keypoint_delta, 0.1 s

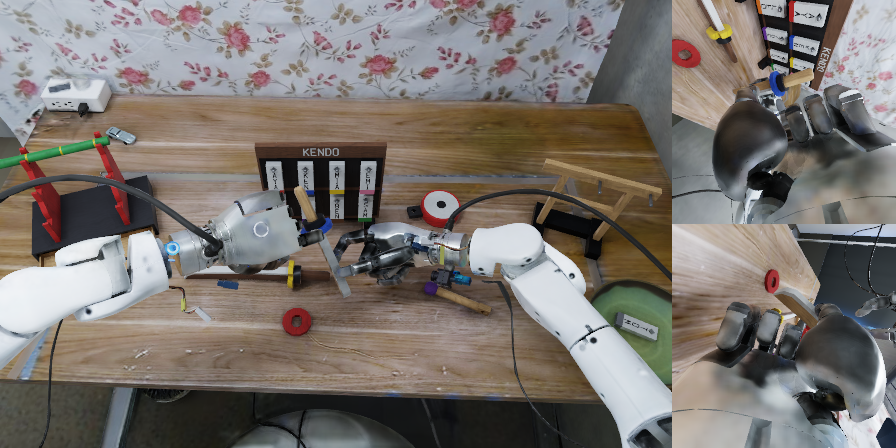R 4 740 430, -94 -1 -34, 28 -59 -76, 24, tips 31 -142 244, 31 -176 244, 29 -143 144, 51 -138 138, 63 -148 117. L -62 652 418, 17 82 55, 80 -44 41, 36, tips -46 147 230, -44 195 230, -14 157 133, 6 160 130, 24 168 117. Camera 877, 0 82 57, 100 0 0

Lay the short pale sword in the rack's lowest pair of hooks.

R500500500505489486495511514t500500500l500500500 L524504496490499504494492512
